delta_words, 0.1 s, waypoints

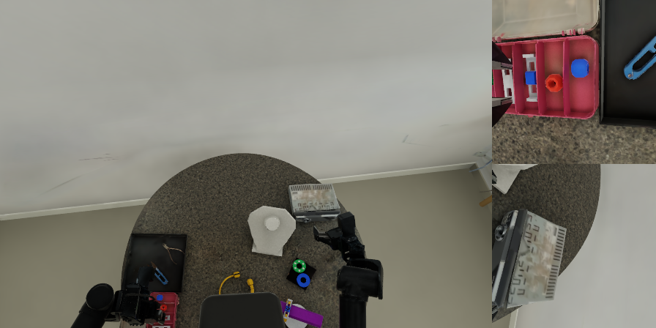R 307 1217 427, -25 58 77, 95 0 31, 107. L -294 1299 104, 17 97 -16, 99 -17 0, 30. Camera 1388, 1 88 48, 100 -1 0

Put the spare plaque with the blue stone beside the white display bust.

L right 1 down 4 away 5 tipnear 2 ccw 1 close 2
